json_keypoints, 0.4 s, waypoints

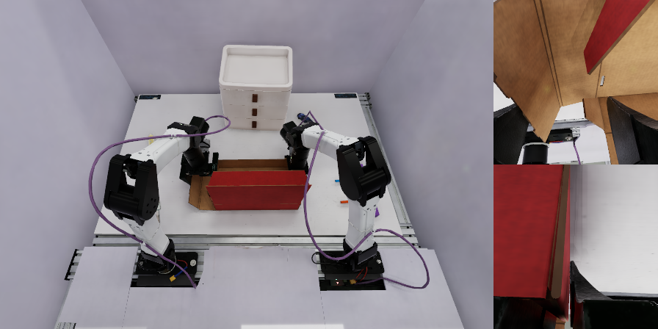R 278 -150 20, -14 1 -99, 0 -100 -1, 8. L 275 201 62, -1 -8 -100, -1 -100 8, 81. Camera -117 27 853, 51 1 -86, 0 -100 -2
{"right": {"points": [294.1, -150.8, 138.8, 277.9, -135.6, 20.1, 277.9, -163.7, 19.8]}, "left": {"points": [276.4, 210.9, 181.3, 274.3, 150.3, 66.0, 275.3, 251.2, 57.4]}}

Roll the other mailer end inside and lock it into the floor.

{"right": {"points": [294.5, -152.2, 137.9, 278.9, -143.3, 18.9, 278.8, -163.3, 19.1]}, "left": {"points": [275.6, 148.5, 194.4, 273.2, 96.6, 74.9, 272.7, 198.5, 74.0]}}
